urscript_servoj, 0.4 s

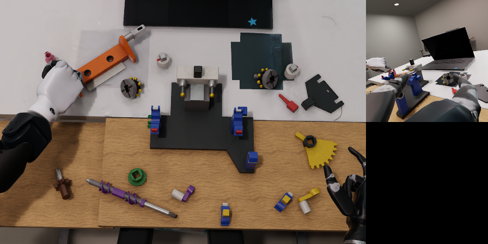R joints -2 -11 -15 -20 11 27 2, 423 -287 145, 74 65 18, 67 -70 -24, 65, tips 11 82 166, 13 162 178, -5 101 117, -19 108 113, -38 117 111. L joints -43 48 -47 13 79 -5 -15, 577 316 74, 53 47 -70, 66 -75 0, 47, tips 9 96 159, 11 165 162, 26 113 111, 34 109 111, 57 108 108. Camera 119 -9 1117, 35 3 -94, 10 -100 0
servoj([-0.0315, -0.1992, -0.2704, -0.3502, 0.1935, 0.4763, 0.0364]) # right
rq_move(0) # right
set_thumb([0.011, 0.082, 0.166]) # right
set_index([0.013, 0.162, 0.178]) # right
set_middle([-0.005, 0.101, 0.117]) # right
set_ring([-0.019, 0.108, 0.113]) # right
set_little([-0.038, 0.117, 0.111]) # right
servoj([-0.7542, 0.8407, -0.8211, 0.2254, 1.3838, -0.0902, -0.2621]) # left
rq_move(66) # left
set_thumb([0.009, 0.096, 0.159]) # left
set_index([0.011, 0.165, 0.162]) # left
set_middle([0.026, 0.113, 0.111]) # left
set_ring([0.034, 0.109, 0.111]) # left
set_little([0.057, 0.108, 0.108]) # left

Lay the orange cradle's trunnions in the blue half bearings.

servoj([-0.7973, 0.8912, -0.7976, 0.1367, 1.3209, -0.1340, -0.3540]) # left
rq_move(135) # left
set_index([0.011, 0.164, 0.162]) # left
